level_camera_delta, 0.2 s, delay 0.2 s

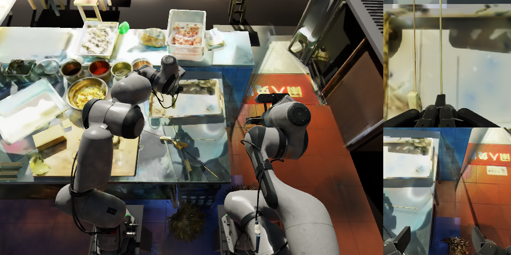R 321 858 536, 0 88 48, 100 -3 4, 89. L -86 1141 888, 0 98 17, 100 -1 7, 2. Camera 1255, 2 86 50, 100 -3 0

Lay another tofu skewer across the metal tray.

L495551513501500502499
